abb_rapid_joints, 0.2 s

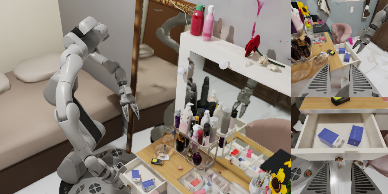R joints -5 -67 -111 -67 47 16 24, 371 -350 75, 25 43 -87, 87 -50 0, 66. L joints 103 27 7 -143 6 28 -28, 278 15 306, 53 -63 -57, -76 -65 1, 61. Camera 904 -1463 1579, -28 78 -56, 94 34 0
T_ROB_R: MoveAbsJ [-4.9,-67.0,-110.8,-67.2,46.9,15.8,23.8], vmax, fine, tool0;
T_ROB_R: g_MoveTo 66.0;
T_ROB_L: MoveAbsJ [103.4,26.7,6.6,-143.3,5.6,27.8,-28.3], vmax, fine, tool0;
T_ROB_L: g_MoveTo 61.1;

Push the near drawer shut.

T_ROB_R: MoveAbsJ [-5.1,-67.1,-110.9,-67.4,46.8,16.1,23.7], vmax, fine, tool0;
T_ROB_R: g_MoveTo 66.5;
T_ROB_L: g_MoveTo 62.2;
